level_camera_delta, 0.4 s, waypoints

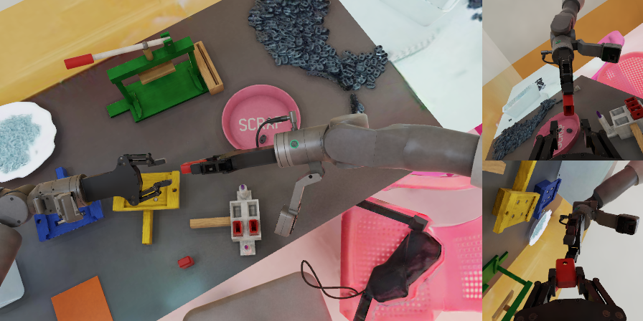R -108 676 220, -96 27 -6, -20 -84 -50, 26. L -176 685 212, 98 -4 20, 20 47 -86, 31. Camera 855, -5 95 32, 100 6 0

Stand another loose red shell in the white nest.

R500500500500500500474 L544495506499500500501
